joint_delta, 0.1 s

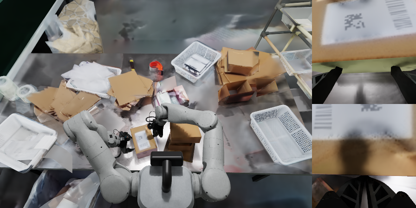R joints 4 -82 -34 -71 53 20 55, 387 68 78, -24 26 -93, 92 36 -13, 4. L joints 144 56 -79 -115 -71 -27 0, 336 215 75, 27 -51 -82, -95 -28 -13, 82. Camera -149 24 1281, 56 2 -83, 2 -100 -1

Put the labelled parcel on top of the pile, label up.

R497492505499504510493501 L504507486497490509501500
